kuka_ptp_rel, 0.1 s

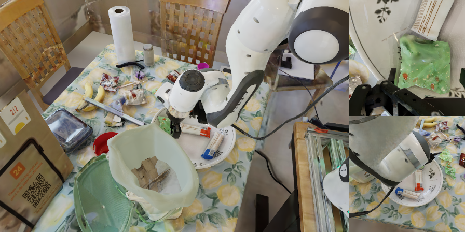R joints -8 39 -12 -120 -48 176 11, 592 -183 72, 24 -27 -93, -29 90 -33, 89. Camera 441 465 902, 13 -63 -76, -98 -21 0

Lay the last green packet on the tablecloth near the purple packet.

PTP_REL {A1 -0.08, A2 -0.01, A3 0.06, A4 0.02, A5 -0.22, A6 -0.03, A7 0.18}
